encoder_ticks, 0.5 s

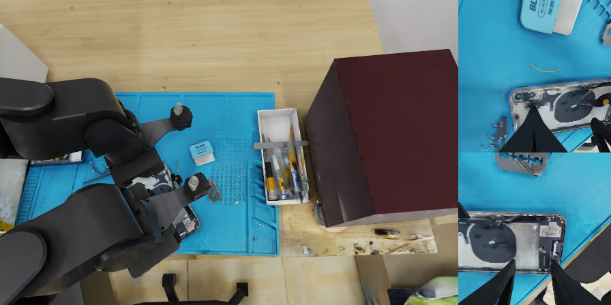R joints -67 4 73 -36 -68 -20 76, 617 -65 24, 6 2 -100, 20 -98 -1, 39. L joints 73 9 -102 12 115 25 -67, 624 34 17, 0 -16 -99, 16 -97 16, 0. Camera 721 -140 459, 10 33 -94, 92 -38 -4
1289,2088,2877,1636,1271,1817,2908,39,2881,2154,891,2181,3355,2332,1289,0

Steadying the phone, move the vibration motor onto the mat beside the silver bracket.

1287,2088,2879,1638,1277,1811,2907,40,2873,2150,885,2183,3352,2341,1296,0
